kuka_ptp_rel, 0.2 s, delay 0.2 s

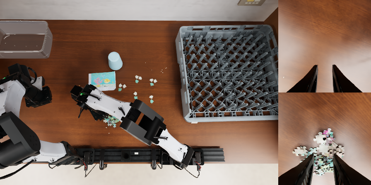R joints 61 131 103 -70 1 26, 200 99 26, -6 -14 -99, 57 -82 8, 31. L joints 27 94 61 -57 -1 7, 245 378 71, 0 1 -100, 35 -94 -1, 24. Camera 32 -45 885, 30 -1 -95, 0 -100 1

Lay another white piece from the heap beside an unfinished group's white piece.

R: PTP_REL {A1 0.04, A2 0.18, A3 -0.42, A4 0.73, A5 -0.01, A6 0.06}
R: GRIP(18.5)
L: GRIP(23.4)
